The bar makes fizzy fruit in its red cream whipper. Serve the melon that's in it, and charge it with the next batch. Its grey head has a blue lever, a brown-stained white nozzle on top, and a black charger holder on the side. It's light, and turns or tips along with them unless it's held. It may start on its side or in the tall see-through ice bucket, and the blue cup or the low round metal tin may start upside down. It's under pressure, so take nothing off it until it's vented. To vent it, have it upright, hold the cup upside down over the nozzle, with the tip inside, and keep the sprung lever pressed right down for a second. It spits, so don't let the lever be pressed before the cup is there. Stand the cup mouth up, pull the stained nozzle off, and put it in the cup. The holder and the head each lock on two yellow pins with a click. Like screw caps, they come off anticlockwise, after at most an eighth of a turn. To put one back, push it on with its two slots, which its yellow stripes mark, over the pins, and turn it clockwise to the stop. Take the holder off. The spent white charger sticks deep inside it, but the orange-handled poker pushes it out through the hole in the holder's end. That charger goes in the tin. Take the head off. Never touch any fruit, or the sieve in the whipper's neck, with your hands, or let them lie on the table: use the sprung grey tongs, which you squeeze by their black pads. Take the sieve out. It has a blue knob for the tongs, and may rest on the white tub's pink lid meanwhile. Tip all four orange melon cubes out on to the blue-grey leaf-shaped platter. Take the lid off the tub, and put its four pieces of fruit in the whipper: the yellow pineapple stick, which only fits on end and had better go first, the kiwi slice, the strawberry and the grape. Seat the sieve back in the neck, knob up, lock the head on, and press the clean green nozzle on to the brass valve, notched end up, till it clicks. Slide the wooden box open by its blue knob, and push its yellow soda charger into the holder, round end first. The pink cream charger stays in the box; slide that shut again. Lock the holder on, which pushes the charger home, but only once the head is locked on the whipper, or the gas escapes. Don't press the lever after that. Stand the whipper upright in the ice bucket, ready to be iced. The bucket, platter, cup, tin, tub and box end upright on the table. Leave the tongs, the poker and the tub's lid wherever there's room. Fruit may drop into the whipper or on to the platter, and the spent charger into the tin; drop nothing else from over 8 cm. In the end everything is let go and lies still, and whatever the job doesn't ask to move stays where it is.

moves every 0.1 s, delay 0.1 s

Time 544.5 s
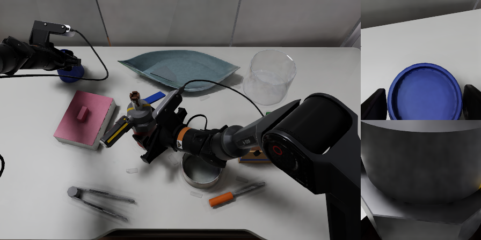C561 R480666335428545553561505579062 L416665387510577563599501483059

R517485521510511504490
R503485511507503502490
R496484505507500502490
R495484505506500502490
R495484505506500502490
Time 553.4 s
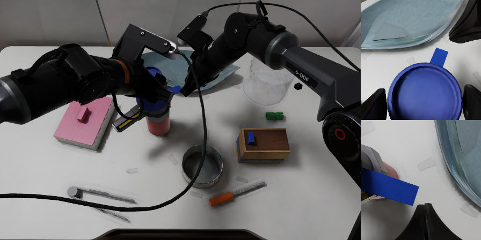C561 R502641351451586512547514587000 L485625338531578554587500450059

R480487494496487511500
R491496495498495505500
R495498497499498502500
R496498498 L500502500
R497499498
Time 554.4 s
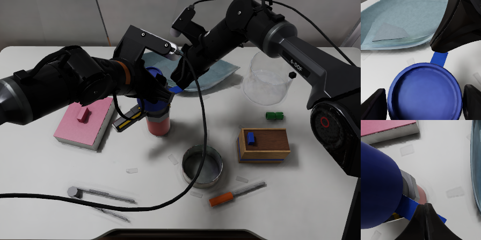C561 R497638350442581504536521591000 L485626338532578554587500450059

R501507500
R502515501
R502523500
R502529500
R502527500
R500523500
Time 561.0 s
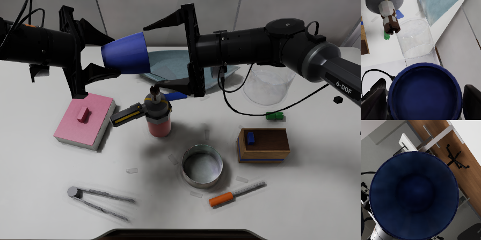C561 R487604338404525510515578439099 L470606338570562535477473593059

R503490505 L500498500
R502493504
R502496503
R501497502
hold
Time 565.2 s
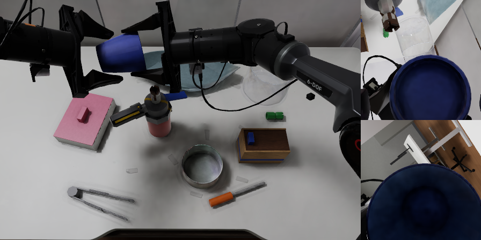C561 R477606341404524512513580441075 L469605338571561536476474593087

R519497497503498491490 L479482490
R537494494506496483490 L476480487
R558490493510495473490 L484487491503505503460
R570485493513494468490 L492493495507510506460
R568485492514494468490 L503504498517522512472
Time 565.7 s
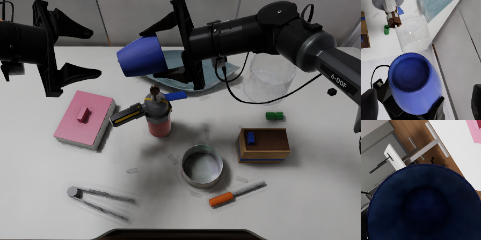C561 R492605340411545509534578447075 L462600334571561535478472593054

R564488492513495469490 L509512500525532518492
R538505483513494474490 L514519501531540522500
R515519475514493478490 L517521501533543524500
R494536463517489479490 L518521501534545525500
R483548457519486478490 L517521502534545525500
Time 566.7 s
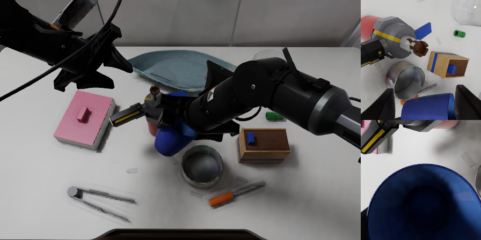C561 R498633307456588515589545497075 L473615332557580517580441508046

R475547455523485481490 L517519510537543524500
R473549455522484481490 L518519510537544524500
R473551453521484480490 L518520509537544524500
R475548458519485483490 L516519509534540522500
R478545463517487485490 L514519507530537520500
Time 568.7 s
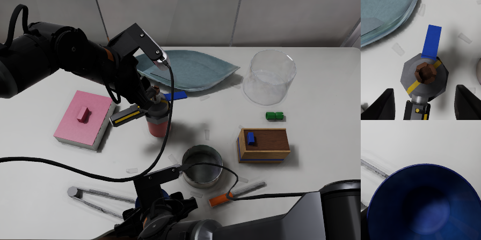C561 R486665282483589542594502533075 L482626335540586532562501421046

R500505497499499499526 L501500499500511500500
R500504497499499499526 L501500499500523501500
R500503497499499499517 L501499498499520501500
R499497499 L500497499499511500500
R501486496 L500496499498503499500
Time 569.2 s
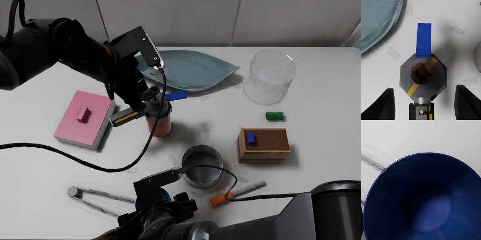C561 R486668281484590540594502534099 L482627335544586525545503411046

R503477492 L500496499
R508467489500499501500 L500496500
R512461489500498501500 L500496500
R524462493498492502493 L500497500
R534465498495487503493
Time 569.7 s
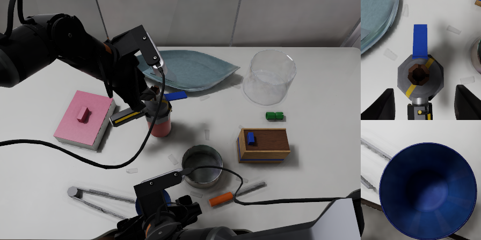C561 R489657276481591538592504538097 L482626335545586523544501410046

R528477505496486504500
R517486511498487506500
R497498528502484511500
R485505543505480515500
R483506555509477520500
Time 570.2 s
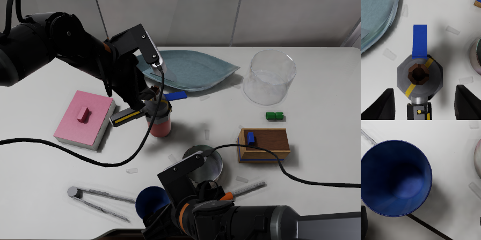C561 R496654283467589530583513555093 L482626335545586523544501410046

R486505559513474522500
R496499556518475523500
R502492553521477524500
R507485549524481523500
R510481546524486523500
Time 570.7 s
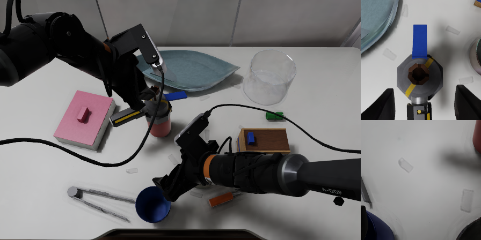C561 R495656307433568531557520579093 L482626335545586523544501410046

R503488550525490519500
R496498555524494516500
R493506559523499512500
R494507562523502511500
R498501546517503507500
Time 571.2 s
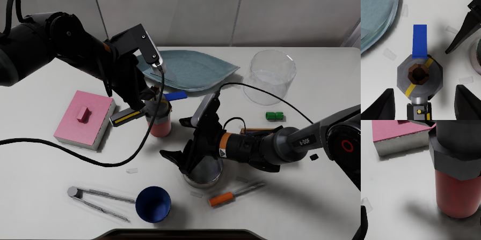C561 R495660326419544539547507588093 L482626335545586523544501410046

R499495527511503505500
R500491514506502503500
R499490510504501502500
R499491509503501502500
R499492508503501502500
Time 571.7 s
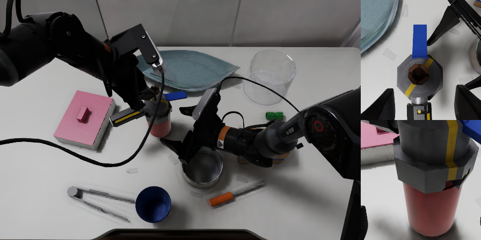C561 R495660331419539544548502588093 L482626335545586523544501410046

R500493506503501502500
R500495504
R500497503
R501498502
hold
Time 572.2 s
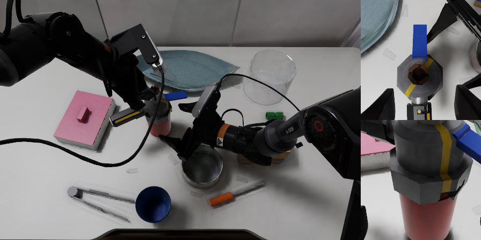C561 R495658333418536545548500587093 L482626335545586523544501410046

hold
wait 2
R495505504
R490510507
R484516511500501500500
R480520512
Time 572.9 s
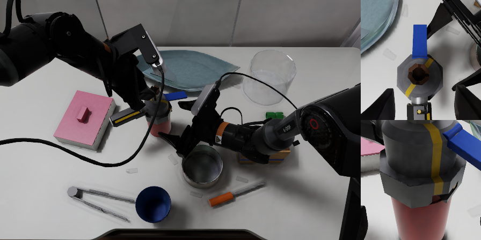C561 R493661336419536547550500587093 L482626335545586523544501410046

R478518511499501500500
R478514510
R482511507
R486510504
R491508501
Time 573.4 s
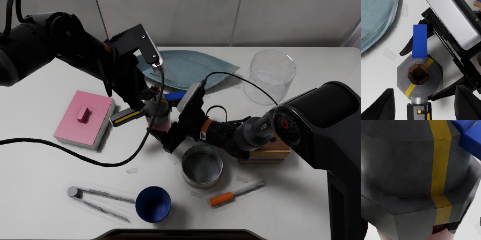C561 R486665341419534548551500586093 L482626335545586523544501410046

R495507498
R497506497
R498505497
R498505497498500499460
R498505497498500499460
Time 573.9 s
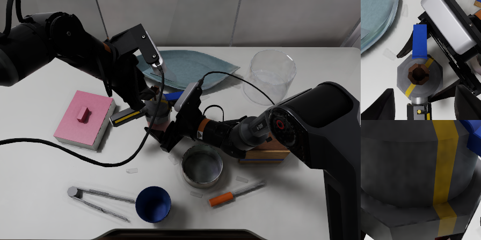C561 R485666341419535548551500586079 L482626335545586523544501410046

R498504497499500499474
R500504499499500499492
R501503499499500499491
R501503499499500499491
R501503499
R501503499
R501503499
R501503499
R501503499
R501503499
R500502500
R500502500
R501502500 L501507505499501500500
R501502499 L503513510498501501500
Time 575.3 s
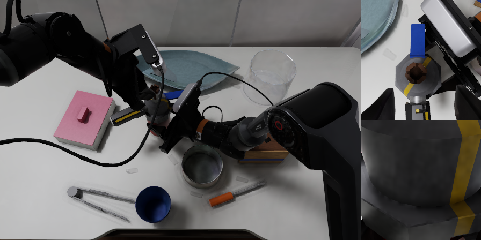C561 R484666340419535547551500586062 L482626335545586523544501410046

R501502499 L508522511
R500502499 L512527510
R501502500 L511523508
R501502500 L511517506
R501502499 L509508502
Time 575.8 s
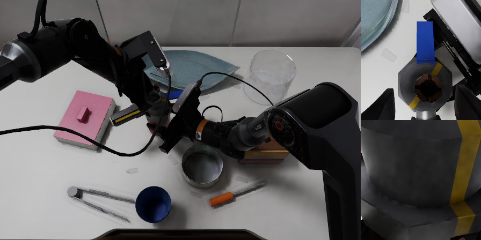C561 R484666340419535547551500586062 L485635339544588520544499410046

R501502499 L506504500
R501502499 L504502499
R501502499 L503501499
R500502499 L503502499500501500465
R500502500 L503502499500501500465
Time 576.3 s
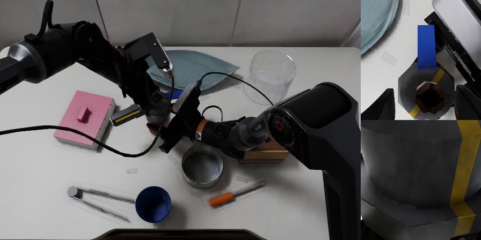C561 R484666340419535547551500586062 L485636339544587520544499410033

R501502500 L503501499500501500479
R501502499 L501501500501500500491
R501502499 L501500500501500500491
R501502499 L501500500500500500491
R501502499
R501502499
R501502499
R501502499
R501502499
R501502499
R501502499
R501502499
R501502499 L500496500
R501502499 L500492500
R501502499 L500487500
R501502499 L500482499
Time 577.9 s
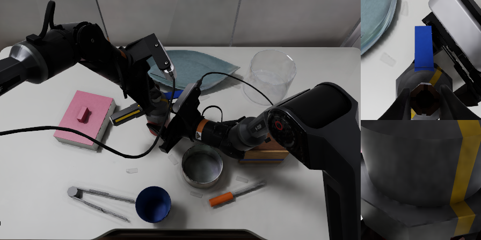C561 R484666340419535547551500586062 L486636339544588520543499410021

R501502499 L500474499
R501502499 L500466500
R501502499 L499465490500494499490
R501502499 L499469479498489500490
R501502499 L497482456493478504490
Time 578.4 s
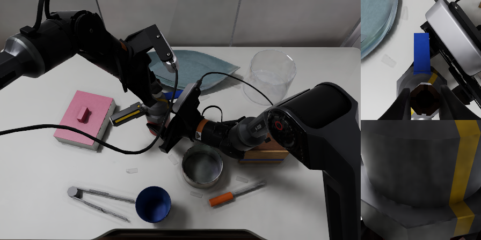C561 R484666340419535547551500586062 L488627337544587522547499412021

R501502499 L493494438487470507490
L490503427484464509490
L488507426484461510490
L488521430485462510490
L488532434487463510490
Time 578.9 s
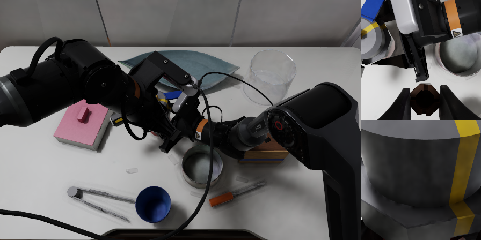C561 R484666340419535547551500586062 L490628309525594521580492440021

L487542438487464510490
L488546439488465510490
L489543447490468510490
L491540453491471509490
L492526473495480506490
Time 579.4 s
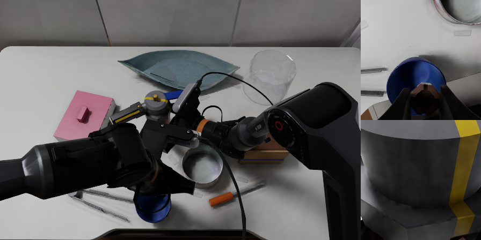C561 R484666340419535547551500586062 L489645283506599511598496481021

L493512489498489503490
L493504499500495502490
L493501502
L493501502
L492501502
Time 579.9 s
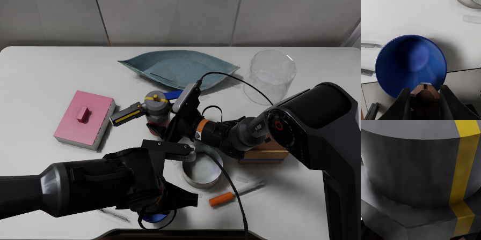C561 R484666340419535547551500586062 L489648280504599510599497489021

L493501502
L494501502
L496500502
L498499502
L498499501
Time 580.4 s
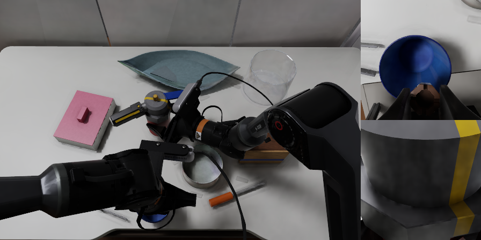C561 R484666340419535547551500586062 L488648280503599511599498490021

hold
L497505502
L495511503
L496520504
L498525505
L502531504
L504534502
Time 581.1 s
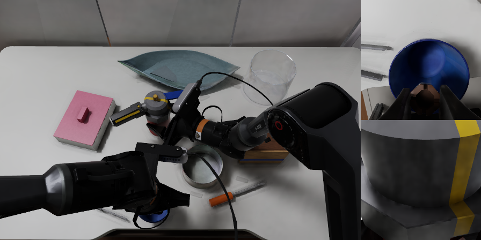C561 R484666340419535547551500586062 L484655281501599510600500491021

L505532501
L505528501
L504518501
L504510501
L504504501500501499514
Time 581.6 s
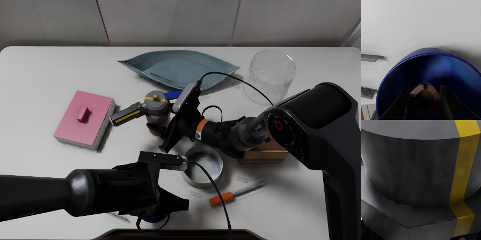C561 R484666340419535547551500586062 L485664281501599510600500490021

L503503501500501499510
L503503501500500499506
L503503501
L503502500
L502501500
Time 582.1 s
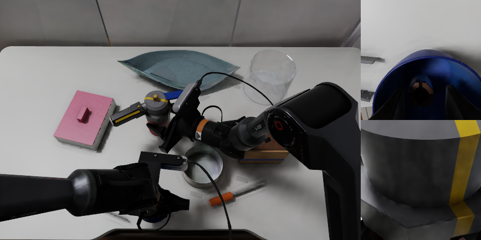C561 R484666340419535547551500586062 L485665282502599510600499490031

L501487500
L500474500
L499463504501503501519
L498457508503506503519
L490463525510518511510
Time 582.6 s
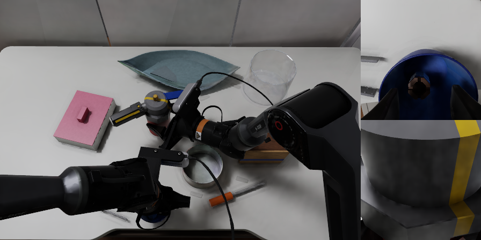C561 R484666340419535547551500586062 L485657283502599512599500488049

L483470541517529519500
L477475557523539525500
L476476565526543528500
L475477568527545529500
L476477568528545530500
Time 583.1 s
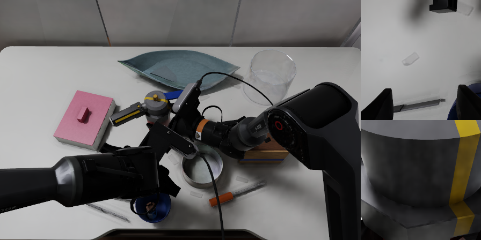C561 R484666340419535547551500586062 L478648303487590543577536447049

L477479562526542528500
L481480556524539525500
L490484536516525515500
L497489518509513507500
L500492506503504502500
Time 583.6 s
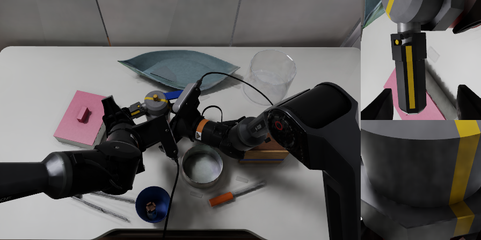C561 R484666340419535547551500586062 L470643323488570570532569436049

L501494502
L500495501
L500494500
L500495500
L500497500
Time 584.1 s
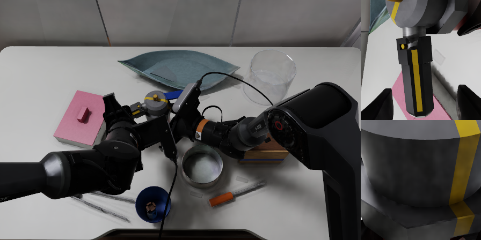C561 R484666340419535547551500586062 L470642323489570571531570435049

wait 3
L498504507501499499500
L496509513501498499500
L495515519500497498500
L496520522500498498500
L498518518
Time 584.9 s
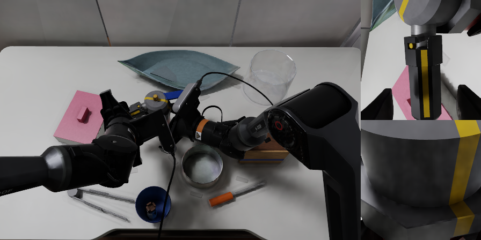C561 R484666340419535547551500586062 L468645328487570570534569437049

L501513514
L502508508
L503506504
L503504502
L503504502
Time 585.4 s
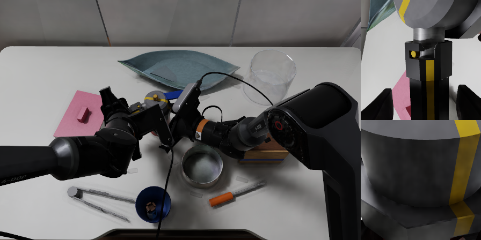C561 R484666340419535547551500586062 L467648331488570570535569437049

L503503501500500500468
L503503501500500500468
L503502501500500500481
L502501501500500500490
L502501501500500500490
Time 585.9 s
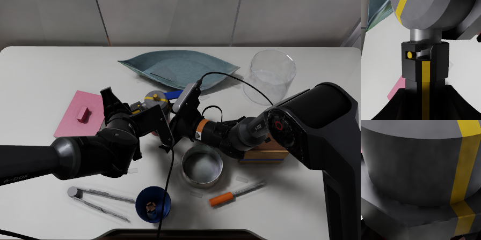C561 R484666341419535548551500586062 L468648331488570570536569437028

L501501501500500500490
L501501501
L502501501
L502501501
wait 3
L501501500493501497490
L502502499486501493490
L502501499479502489490
L502501498474502485490
L502501498472502484490
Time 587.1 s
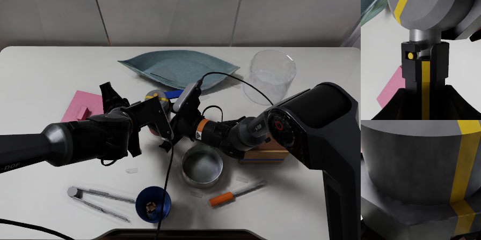C561 R484666341420535548551501586062 L468648331494582556540554426028

L502501497472502484490
L502500497471502484490
L502500496471502484490
L502500496474502486490
L502500495477501487490
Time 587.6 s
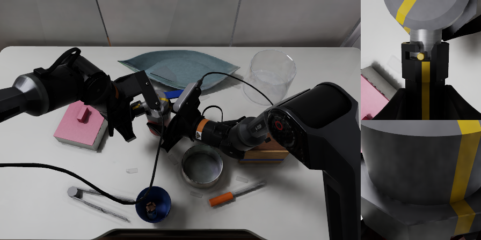C561 R484666341420535548551501586062 L468648331514597520546512412028

L500500495485501492490
L497500495491501495490
L494500494496501498490
L490500492
L484501490499500500490
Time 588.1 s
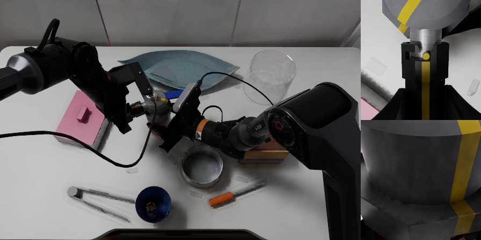C561 R484666341419535548551500586062 L468649330521597509546498411028

L478502487
L476502485
L476502485500500500490
L486499490
L495497494
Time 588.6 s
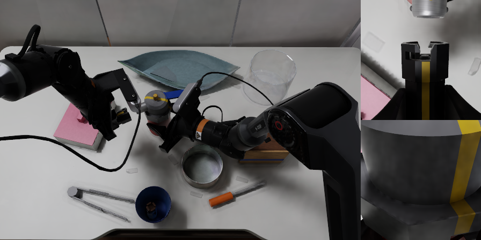C561 R484666341419535548551500586062 L459650326519598507548497412028

L500497497
L501497497
L501497496
L501497496
L501498497
